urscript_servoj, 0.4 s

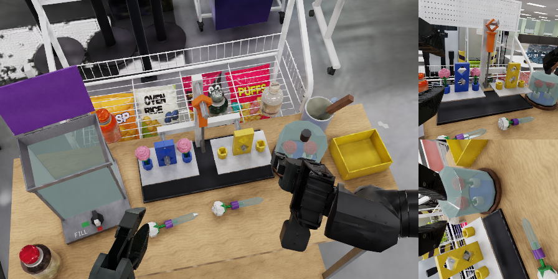R joints -101 -52 117 -125 42 19 71, 528 -174 240, 64 -13 -76, 34 93 13, 33. L joints -7 86 -42 -156 -14 43 1, 432 162 282, 85 -42 -33, -35 3 -94, 48. Camera 152 77 1088, 47 -8 -88, -17 -99 0
servoj([-1.7614, -0.9075, 2.0383, -2.1884, 0.7322, 0.3309, 1.2410]) # right
rq_move(165) # right
servoj([-0.1279, 1.5090, -0.7289, -2.7291, -0.2526, 0.7545, 0.0118]) # left
rq_move(126) # left

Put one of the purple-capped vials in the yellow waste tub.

servoj([-1.6719, -0.7747, 1.8518, -2.1114, 0.4326, 0.4818, 1.2991]) # right
rq_move(170) # right
servoj([-0.1652, 1.6202, -0.6585, -2.6941, 0.2470, 0.5554, 0.2175]) # left
